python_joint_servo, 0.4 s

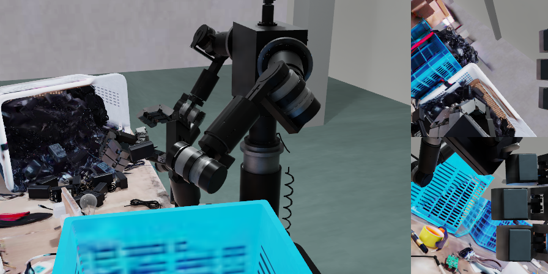R joints 121 -80 -142 -38 58 -60 45, 472 22 288, -22 97 -15, -97 -19 18, 6, tips -112 -72 125, -95 -94 121, -62 -98 114, -40 -117 107. L joints -135 -46 -133 -79 -40 -109 72, 396 118 355, 77 -54 -34, 27 -20 94, 80, tips -112 53 139, -133 143 138, -108 163 138, -83 182 130. Torso joints 59. Base. Camera 517 1533 887, -19 -92 -34, -98 20 0
right.servo_j([2.113, -1.400, -2.485, -0.664, 1.015, -1.048, 0.782])
right.gripper.move(0.006)
right.move_thumb(-0.112, -0.072, 0.125)
right.move_index(-0.095, -0.094, 0.121)
right.move_middle(-0.062, -0.098, 0.114)
right.move_ring(-0.040, -0.117, 0.107)
left.servo_j([-2.359, -0.808, -2.320, -1.375, -0.695, -1.905, 1.253])
left.gripper.move(0.080)
left.move_thumb(-0.112, 0.053, 0.139)
left.move_index(-0.133, 0.143, 0.138)
left.move_middle(-0.108, 0.163, 0.138)
left.move_ring(-0.083, 0.182, 0.130)
torso.move(0.059)
base.move(0.000, 0.000, 0.000)

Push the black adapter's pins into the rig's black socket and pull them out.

right.servo_j([2.105, -1.428, -2.480, -0.668, 1.038, -1.052, 0.834])
right.gripper.move(0.005)
right.move_index(-0.096, -0.095, 0.121)
left.servo_j([-2.359, -0.808, -2.314, -1.397, -0.690, -1.891, 1.272])
left.gripper.move(0.079)
left.move_ring(-0.083, 0.181, 0.130)
